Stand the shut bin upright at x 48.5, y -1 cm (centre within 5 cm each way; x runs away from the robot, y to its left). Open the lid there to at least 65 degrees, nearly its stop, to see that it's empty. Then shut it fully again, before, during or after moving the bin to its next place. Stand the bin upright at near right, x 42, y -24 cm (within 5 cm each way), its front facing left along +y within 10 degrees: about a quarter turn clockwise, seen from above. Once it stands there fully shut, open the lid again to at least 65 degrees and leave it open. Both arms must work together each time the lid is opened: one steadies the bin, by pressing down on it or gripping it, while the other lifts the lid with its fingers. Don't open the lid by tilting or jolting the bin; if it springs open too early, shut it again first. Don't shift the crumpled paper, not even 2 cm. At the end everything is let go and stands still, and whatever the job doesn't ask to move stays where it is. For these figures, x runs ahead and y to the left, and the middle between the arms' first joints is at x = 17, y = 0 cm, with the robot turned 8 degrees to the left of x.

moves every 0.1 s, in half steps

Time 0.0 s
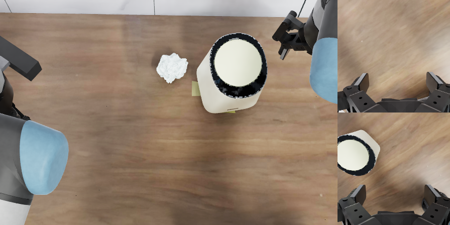C568 R559681341500600503582502443085 L433700323499600498582500443085

L506502508502502499500
L521506527506508498500
L546512556511518495500
L574520583517528493500
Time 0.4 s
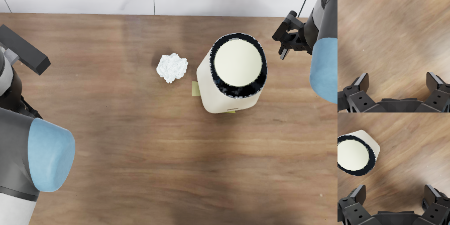C568 R559681341500600503582502443085 L438700329501600504578501438085

L600528603522536492500
L625532611526542492500
L645534612528546491500
L660534606530550487500
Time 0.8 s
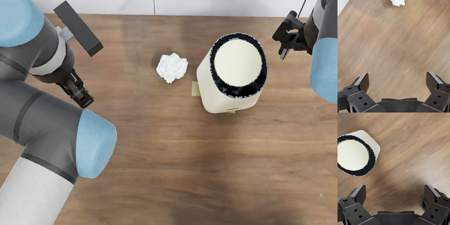C568 R559681341500600503582502443085 L461705349510598519560509421085

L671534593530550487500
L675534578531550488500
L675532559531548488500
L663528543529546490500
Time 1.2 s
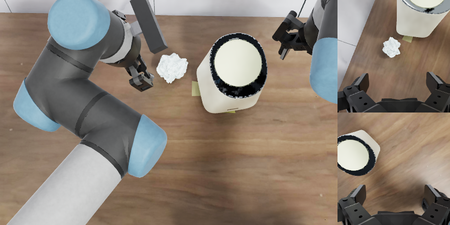C568 R559681341500600503582502443085 L492709363526591533535523409085

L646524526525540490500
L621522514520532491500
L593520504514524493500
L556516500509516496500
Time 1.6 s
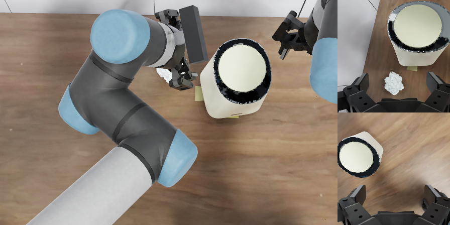C568 R559681341500600503582502443085 L513711366538584538519534408085

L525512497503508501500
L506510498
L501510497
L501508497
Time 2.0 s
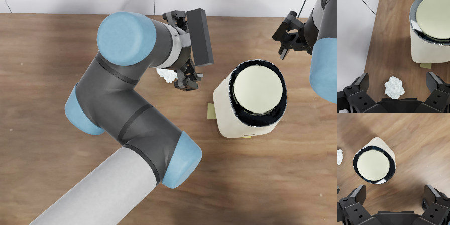C568 R559681341500600503582502443085 L515712366539584539517535408085

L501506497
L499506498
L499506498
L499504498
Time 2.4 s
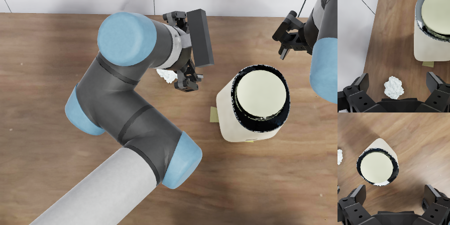C568 R559681341500600503582502443085 L515712366539584538517534408085

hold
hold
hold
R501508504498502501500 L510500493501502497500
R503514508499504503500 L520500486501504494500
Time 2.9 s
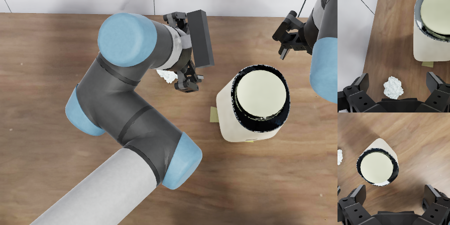C568 R559682342500600503582502442085 L515712366540584538516534407085

R504520512499506503500 L526498482502504492500
R505520511501508504500 L526496482502504492500
R504522512498508504500 L526496482502504492500
R504522509498508504500 L528496481500506493500
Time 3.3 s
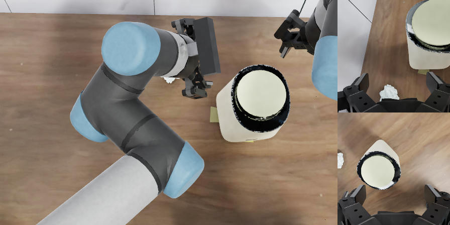C568 R560685344497600503579504439085 L520713362545581537515534407085

R502522511498506504500 L526496482500506493500
R504522509498506504500 L526494482503506493500
R504522512498506504500 L526496482503504493500
R505522511498508504500 L528494481502504492500
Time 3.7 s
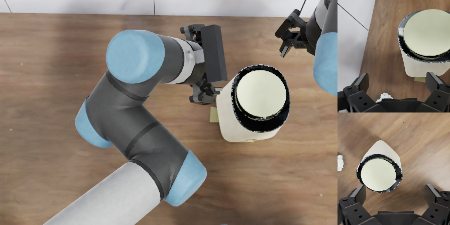C568 R560688345496600502577505436085 L525712359549579536514534407085

R505522511499508506500 L526494482502504492500
R504524509499508506500 L526494482502506492500
R502524511498508504500 L526496482502506492500
R502524511498508504500 L528496481500506493500
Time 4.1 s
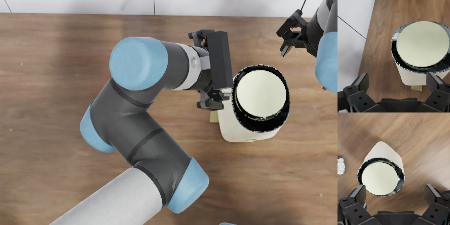C568 R561692347493600501573506432085 L530712356554576535512534407085

R505522511498508504500 L528498481500504493500
R504522509498506504500 L528498481501504494500
R504522509498506504500 L526498482502504492500
R503524508498506504500 L527498483502506492500
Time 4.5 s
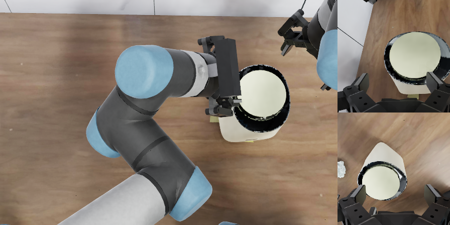C568 R562696349491600501571507429085 L534711353558574534511534407085

R506524508499508506500 L529500485500504493500
R506524508498508504500 L528502488501504494500
R504524509498508504500 L530506494
R503524508498508504500 L527508501
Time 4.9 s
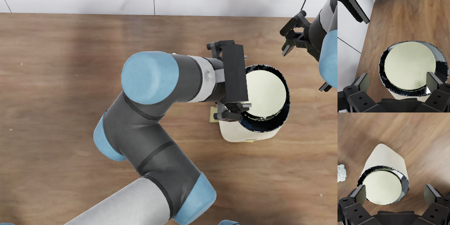C568 R562700350488599500567508426085 L539712351561572533510534407085

R503524508499508506500 L523514506
R505524507498508504500 L517516508
R506524508498508504500 L510518508
R505524507498508504500 L505518507
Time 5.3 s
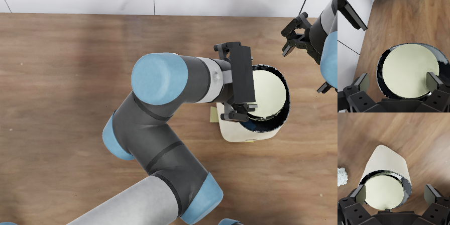C568 R563703352486599500563509423085 L542715352561572533510534407085

R505524507499508506500 L499516506
R503524508498508504500 L499514506
R503524508498508504500 L499512506
R503524508498508504500 L499510506
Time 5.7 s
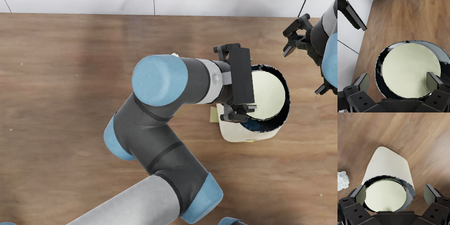C568 R564707353484599500559510420085 L542717353561572533510534407085

R503524505499508506500 L498508504
R505524507498508504500 L498508504
R503524505498508504500 L498506501
R503526505498508504500 L499504503
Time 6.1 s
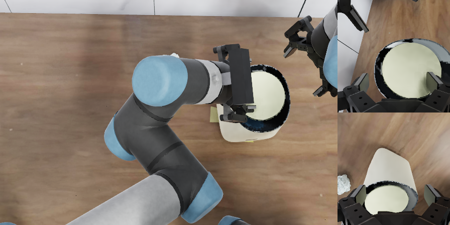C568 R564711354481598500555510417085 L542718353561572533510534407085

R503526505499508506500 L497496499
R505526507499508506500 L494488499
R505524507498508504500 L485482496
R505524504498508504500 L478482496
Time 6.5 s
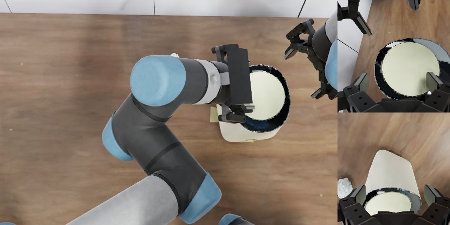C568 R565715355479598500551511415085 L541717352561572533510534406085

R502524503496510505500 L471486496
R502524503497510507500 L469492497
R503526505496510505500 L469500497501502497500
R505526504498508504500 L472506498
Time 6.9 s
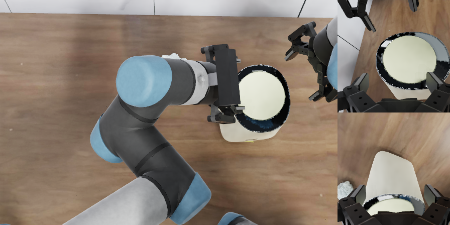C568 R566719356476597500546511412085 L536717352562572532509534406085

R504526502498508504500 L475512495
R502524503499508506500 L478516496
R502524503499508506500 L478518496501500497500
R502524503498508504500 L476518497
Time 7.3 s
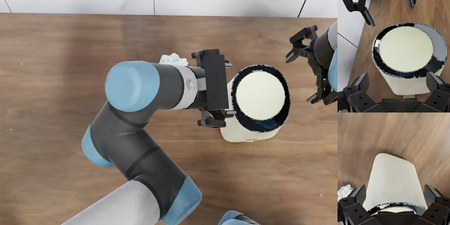C568 R566723357473596501541512410085 L532720351563571532509534406085

R504526502498508504500 L476518497
R504526502496510505500 L478518496
R504526502497510507500 L478518496
R501524502496510505500 L478518496501500497500
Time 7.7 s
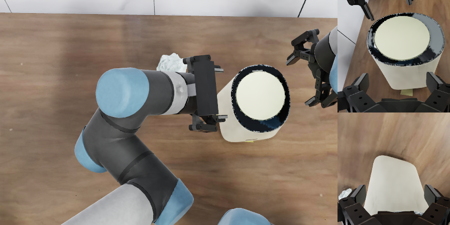C568 R567727357471596501536512407085 L528724350563571532509534406085

R501524502498508504500 L482520498
R503524501498508504500 L487522499502500496500
R503526501499508506500 L493526500
R503526501497510507500 L493530500502502496500
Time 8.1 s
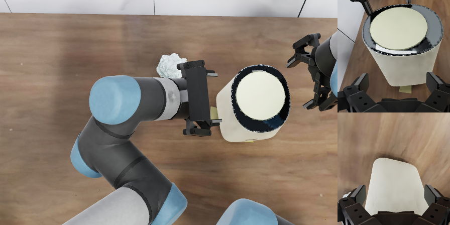C568 R567731357468595501531512406085 L526728350564569532510534407085

R501526502497510507500 L496530501
R503526501496510505500 L496530501
R503526501498510504500 L498530501
R502524499498510504500 L498530501499500498500
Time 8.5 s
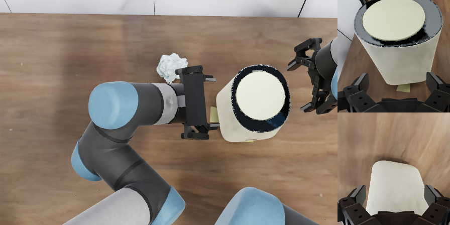C568 R568735358466594502525511404085 L526734350565569532509534407085

R500516500498506504500 L499520503
R500516500498506504500 L499518503
R500516500498506504500 L501518502
R500516500498506504500 L500520500501500497500
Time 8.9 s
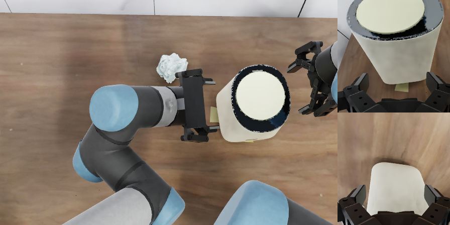C568 R568738358464593502521511403085 L526737350566568531509534406085

R500514500498506504500 L500518500
R502514499498506504500 L498516501
R502514499499506503500 L499516503
R502512499 L498514501
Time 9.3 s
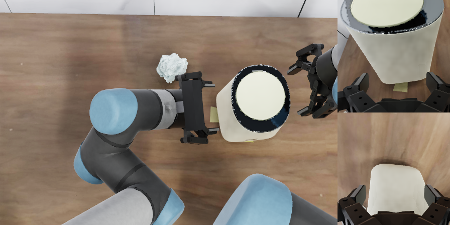C568 R568740358462593503518510402085 L526740350567568531510534406085

R500512500499504503500 L498514501
R500512500 L498512501
R499512498498504504500 L501510502
R499510498 L500510500
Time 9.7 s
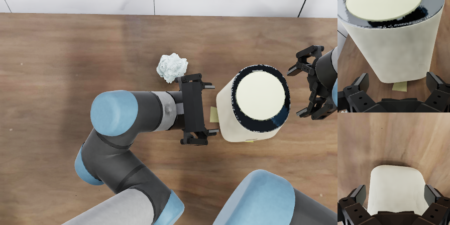C568 R568741358461592503516510402085 L526742350567567531510534406085

R499508498498504501500 L498510501
R500508500 L498510501501500497500
R499508498498504501500 L498506501
R499506498 L500506500
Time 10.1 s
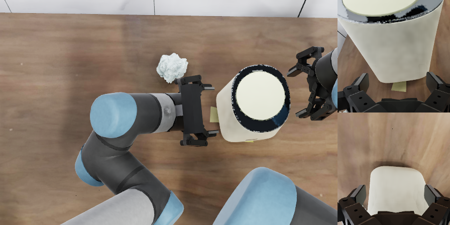C568 R568743358461592503514509401085 L526744350568567531510534407085

R499506498 L498504501
R500506500499502503500 L499506503
R501508497 L498506501
R501506497 L500506500
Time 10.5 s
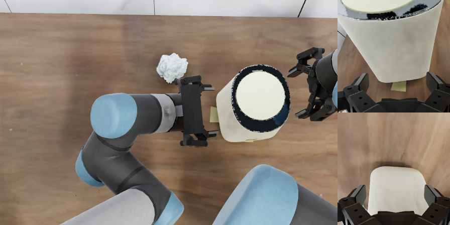C568 R568743358460591503513509401085 L526745350568567531510534407085

R499506498498502501500 L500506500
R500506500 L500506500
R500506500498504501500 L498506501
R500506500 L498506501
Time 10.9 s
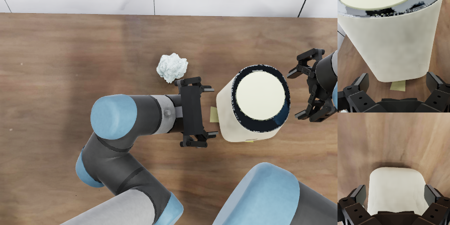C568 R568744358459591503512509401085 L526746350568567531510534407085

R499506498 L501506502
R499506498 L500506500
R499504498
hold
